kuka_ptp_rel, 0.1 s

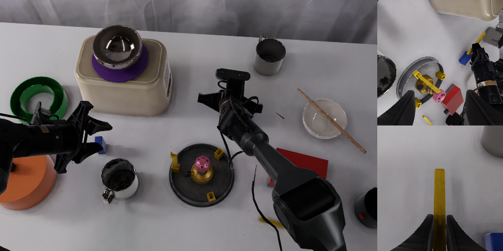R joints 23 134 -100 -43 28 70, 546 -63 57, 70 2 -71, -7 -99 -10, 11. L joints 10 84 -58 -51 60 -15, 338 219 209, 41 -58 -71, 62 -39 68, 48. Camera 5 6 981, 43 3 -90, 7 -100 0

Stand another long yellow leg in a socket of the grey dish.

R: PTP_REL {A1 -0.19, A2 -1.10, A3 0.98, A4 3.08, A5 -0.18, A6 0.88}
R: GRIP(0.0)
L: GRIP(47.9)
